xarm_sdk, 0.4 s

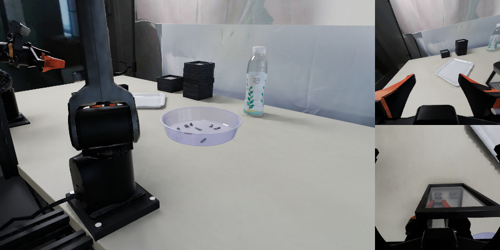R 188 43 36, 0 5 -100, 100 -7 0, 21. L 170 294 177, 98 3 -21, -1 -98 -17, 100. Camera -194 -637 289, 69 63 -36, 67 -74 0
right.set_servo_cartesian([187.8, 42.6, 35.6, -179.9, -2.6, 86.3])
right.set_gripper_position(179)
left.set_servo_cartesian([170.1, 293.7, 176.6, -140.2, -74.2, -39.1])
left.set_gripper_position(850)

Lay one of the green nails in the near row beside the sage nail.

right.set_servo_cartesian([188.5, 39.1, 22.1, -180.2, -2.2, 86.7])
right.set_gripper_position(152)
left.set_servo_cartesian([170.1, 293.6, 176.6, -140.2, -74.2, -39.1])
